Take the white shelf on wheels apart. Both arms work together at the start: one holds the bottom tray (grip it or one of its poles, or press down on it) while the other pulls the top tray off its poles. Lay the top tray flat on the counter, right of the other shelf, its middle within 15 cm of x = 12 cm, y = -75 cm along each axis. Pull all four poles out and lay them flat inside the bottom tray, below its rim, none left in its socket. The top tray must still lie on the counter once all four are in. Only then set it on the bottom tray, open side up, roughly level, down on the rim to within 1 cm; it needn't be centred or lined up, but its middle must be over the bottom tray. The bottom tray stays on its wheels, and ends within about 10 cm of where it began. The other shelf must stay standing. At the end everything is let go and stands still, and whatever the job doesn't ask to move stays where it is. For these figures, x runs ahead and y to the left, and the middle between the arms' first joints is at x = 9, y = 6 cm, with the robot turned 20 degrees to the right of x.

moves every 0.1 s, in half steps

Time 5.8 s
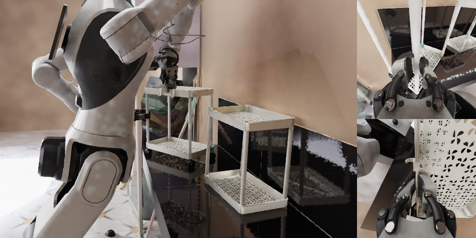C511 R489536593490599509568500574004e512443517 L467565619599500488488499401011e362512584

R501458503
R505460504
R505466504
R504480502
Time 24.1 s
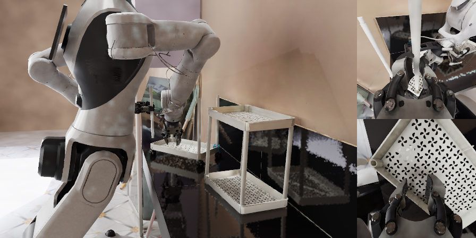C511 R493595607495587549599499510038e521482527 L472556614599502489489499401010e360507580

R509390489503506499500 L503488499
R514372486503508499500 L504488500
R517362485504508500500 L504488500
R518360483504510500500 L504488500
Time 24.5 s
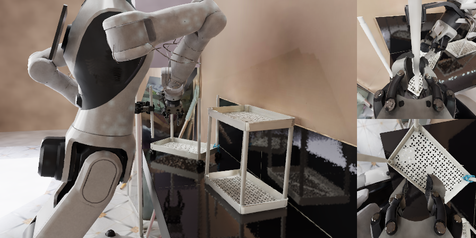C511 R495573604498586551600499506038e524467519 L472556614599502489489499401010e360507580

R516360483503510499500 L512490498501506498491
R515360485503508499500e505432429 L520490498500510500491
R519364480504510500500e504440422 L538494496503520508491
R523366475506512500500 L554498494505528513491e502530585
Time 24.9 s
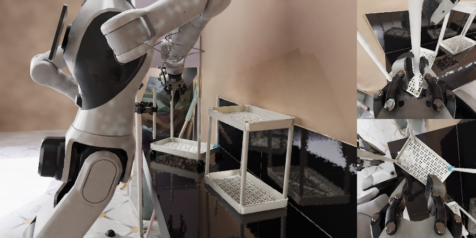C511 R499543599501586552600500497038e525451503 L477557613597508479479499402010e361511587

R537396457505512498500 L573498491511536520491e510536619
R551424445505514498500 L580506483514544529491
R566468423504516500500 L576508479522538537491
R577496413506518500500 L567516480532530543491e550520642
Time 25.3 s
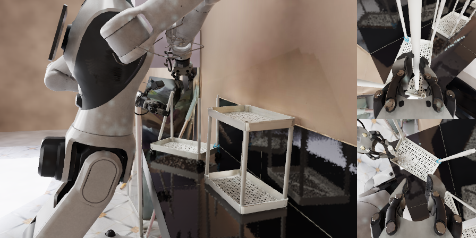C511 R510531587508583555599499487038e525445485 L491562611583539459456500410010e367519612

R570514414504516502500 L557518471534524549491e564512649
R558514427502514501500 L547522465537522552491
R539510451502510501500 L542522465539518553491
R524506469502506501500 L544522466539518553491
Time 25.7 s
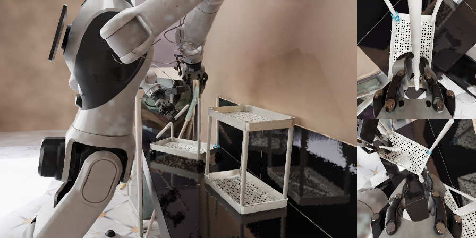C511 R520533574512582555598500479038e525447470 L498571606552579467446501416010e388523638

R511502485 L544524466539516553491
R504498495 L546530471540516551491
L548538468535514547491e726472560
L546548473534512544491e732400571
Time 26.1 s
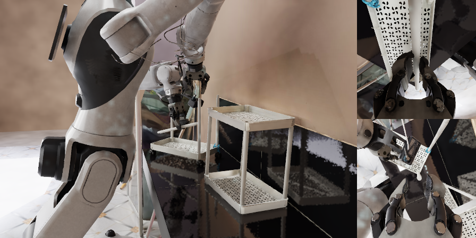C511 R521534573512582555598500478038e525447468 L504579599516597484438497421010e427528648

L526566504533508535491e672412540
L518576518531504525491e617452505
L513554512517504511491
L505532498505502504491
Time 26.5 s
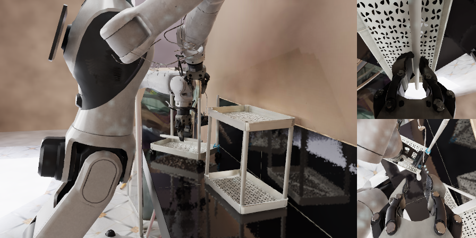C511 R521533573512582556598500478038e525447468 L506592600500600500437500423010e448520651

L505514498
L503502497e511488505
L503498497e510486506
L504498502
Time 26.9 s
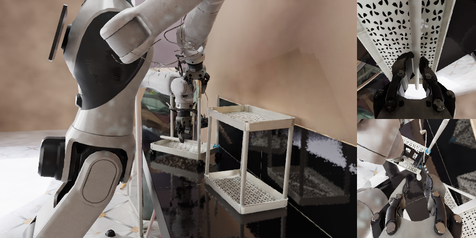C511 R521533573512582556598500478038e525447468 L506593600499600500437500423010e449519651

L503498497
L503498499
L503498497
L503498497
L503498497
L503498499
L503498499
L503498499
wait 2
R503512503 L504508502500496500491
R508522507 L506520507500492500491
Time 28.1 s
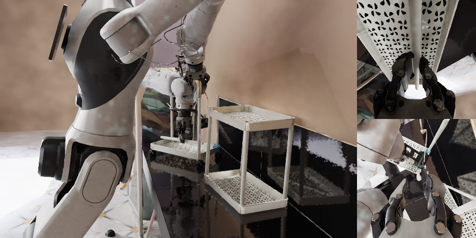C511 R522534573512582556598500478038e526448469 L507594601500600500438500421010e449518651

R508544507 L503538503
R506558507 L498550499e513492499
R502566501 L495540496e518484503
R500566500 L500524504
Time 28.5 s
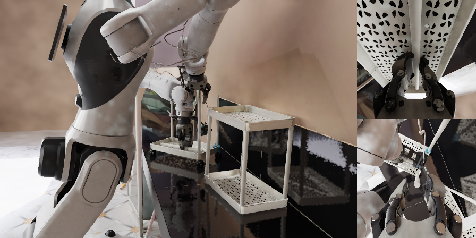C511 R523545574512582556598500478038e529452473 L507602601499600500440500420010e451518651

R498552499 L504510500
R498540499 L503504499
R502520501 Le509486506
R500508500 Le509486506
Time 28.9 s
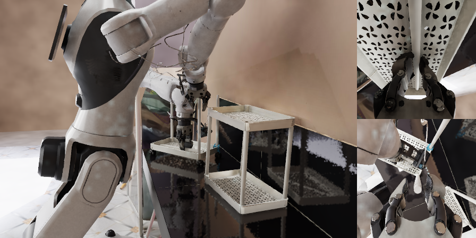C511 R523551574512582555598501478038e531455475 L507603601499600500439500421010e452517651

R502502501
hold
hold
hold
R502502501501500498462 L500500500498500499514
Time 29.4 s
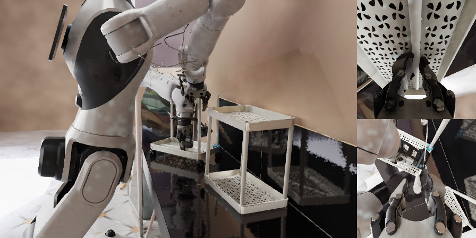C511 R523551574512582556598500478031e531455475 L507603601500600500439500421011e453516651

R501502503501500498462 L500500500498500499513
R497502501500500500476 L498500499500500500510
R498502499500500500490
R498502499500500500490
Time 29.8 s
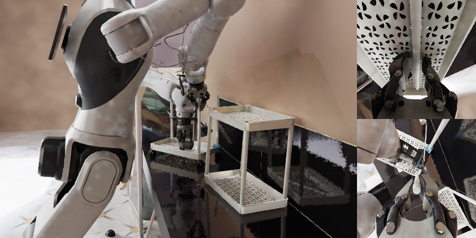C511 R523551574513582556598500478010e531455476 L508603601500600500440500420022e452516652

R498502499500500500490
hold
L499502497
L496504498
L496506498
L494508498e509486504
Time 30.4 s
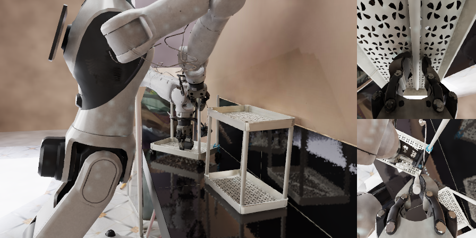C511 R523551575513582556598500478010e531455476 L508603601500600500440500420022e453516652

R501496503 L494506498e513482505
R502492505 L492506503
R504486506 L492506503
R505480509 L493506501
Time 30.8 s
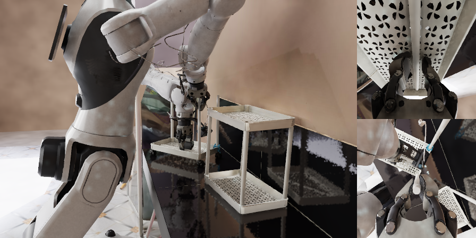C511 R523551574512583555598500478010e530455476 L508603601501600500439500420022e454514652

R504474510 L493506501
R504468510 L492506503e509486504
R503458510 L492508503e512482503
R503448510 L489510506
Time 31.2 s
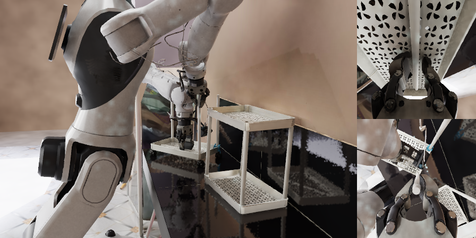C511 R523546574512583555598500478010e529453474 L508603600501600499439500420022e456512653

R502452505 L498500506
R500462496 L505492504
R501476498 L505480504
R504488502 L504472500
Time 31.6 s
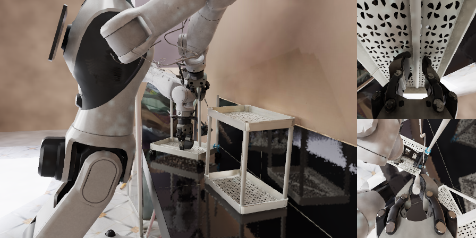C511 R523541574513582556598500478010e528450472 L507601601499600500439500421022e455510654

R502496501 L503448497496500494500e496464520
R502496501 L504428495493498486500e483454530
R502496501 L511422489481496466500
R502496501 L512426477471494449500
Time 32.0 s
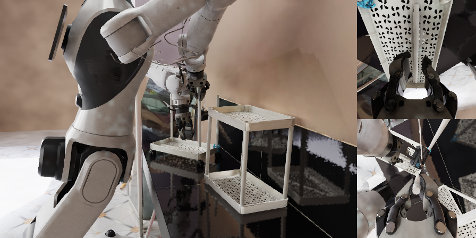C511 R523541574513582556598500478010e528450472 L510587598518598490442502419022e448503660

R502496505500494500490 L508434475467492443500
R503496510500488500490 L503440471465492443500
R510496517501474498490 L502444475464490444500
R509498521498462499490 L500446474464490444500
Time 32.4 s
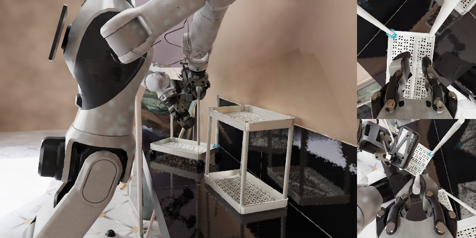C511 R522540576505582557600501490010e527450472 L513575593555578471448505415022e428498666

R516498524498462499490 L499448476464490444500
R515498526501462498490 L495452474466492445500
R512500518501474498490 L497456475466492445500e463528489
R508502512498484499490 L499458476465490447500e479548483
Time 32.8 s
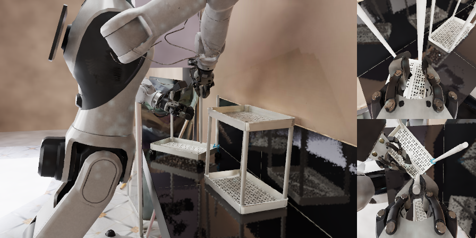C511 R524539581490582556598500518010e528451475 L515560587586530459456504410022e417500665

R504502506498492499490e507512505 L501466481470492457500
R505502504e505510498 L501474481476494464500
L505482489485494474500
L501492492491498485500
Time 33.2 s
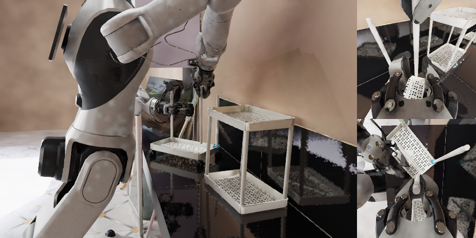C511 R524539581489582555598500520010e529452476 L516554584592503461461499408022e417509661

L501496498497500492500
hold
hold
hold
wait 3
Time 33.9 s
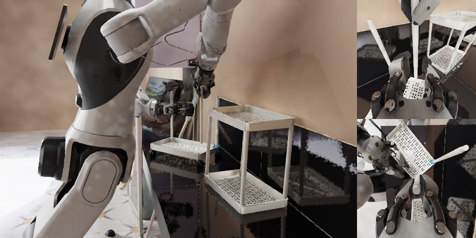C511 R525539581489582556598500520010e529452476 L516554583592500461461499408022e417510661

L510500496500500500516
L522500494500500500516
L541498489500500500510
L554500483
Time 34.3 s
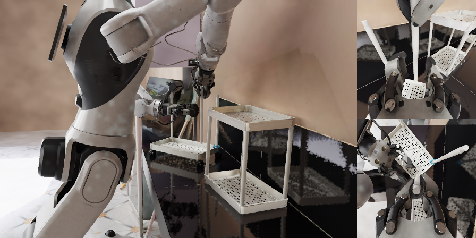C511 R525539581489582556598500520010e529452476 L521554581592501460460499408038e420513660

L547496485
L532496489
L517498496
L507498499
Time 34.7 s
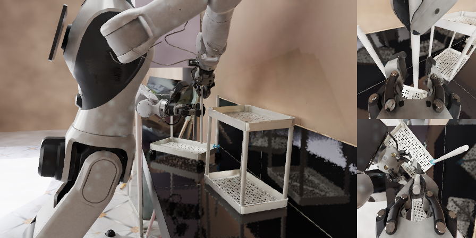C511 R525539581489582556598500520010e529452476 L527554579592500460460499408038e424516658

hold
hold
hold
L501500503500500500462
L501500503500500500462
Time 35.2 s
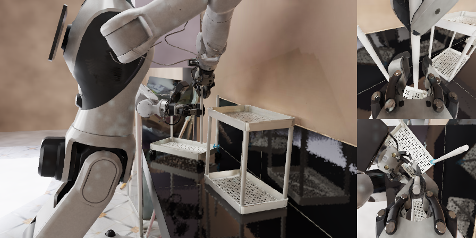C511 R525539581489582556598500520010e529452476 L527554579592500460460499408017e424516658

L501500503500500500476
L500500500500498500491
L500500500500498500491
L500500500500500500491
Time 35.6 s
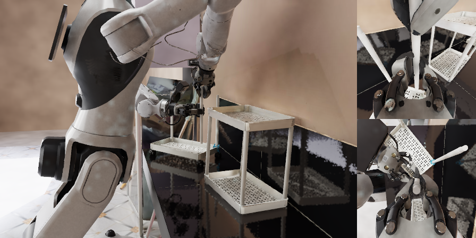C511 R525539582489582556598500520010e529452476 L527554579592500461461499408010e424516658

hold
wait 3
R498500499500500500529
R498500499500500500529
R500500500500500500521
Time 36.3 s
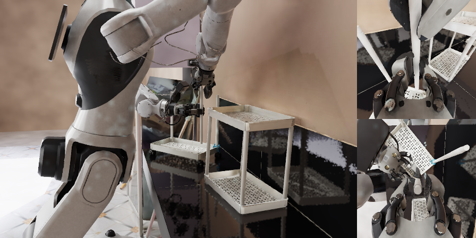C511 R524539581489582556598500520035e529452476 L527554579592500461461499408010e424516658

hold
hold
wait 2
R502488501 L497502512501500503491
R502476501500504500500 L496504520501500507491
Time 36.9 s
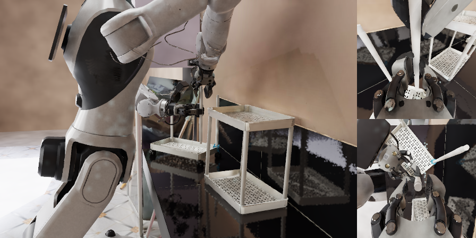C511 R525538581489583555598500519037e529452476 L527554581592502461461499408010e423514659

R506458507502508501500 L492510540508500516491
R509448510502510501500 L488514556512502524491
R522462524501510498500 L483524558523504540491
R535480536501510498500 L477534551531508551491
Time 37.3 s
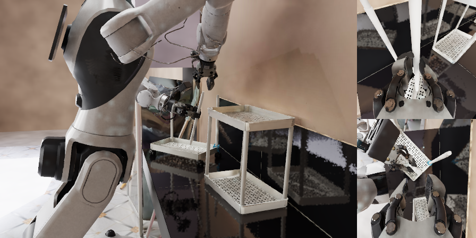C511 R528531585493582557599500512037e528449476 L523561591586531460458500409010e419503664

R534496538501508498500 L478528538533512552491
R532504537500508500500 L482532534536512556491
R532506539500508500500 L484530528536512556491
R532506539500506500500 L485528526536514556491
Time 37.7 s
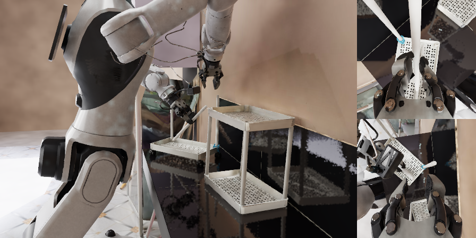C511 R535531592497582557600500506037e529451483 L516571599558575468450502414010e423497666

R532504537500506500500 L486532524534514555491e568530491
R532504537500508500500 L489536528535514553491e585540483
R530506538500508500500 L489546521532510554491
R530506538499508502500e507524535 L492554520533510552491
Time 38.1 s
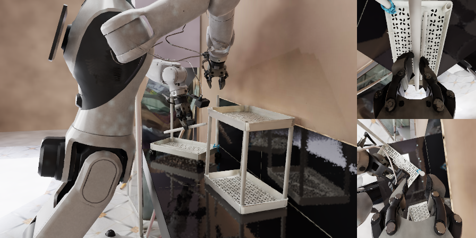C511 R542532600500582557600500501037e529453490 L511580605518598487441501419010e440503662

R525504530e506522526 L495562511525508538491
R517502522500504500500 L501566503517502526491
R506502511 L499552502513500516491
R498502504 L502534501507502509491
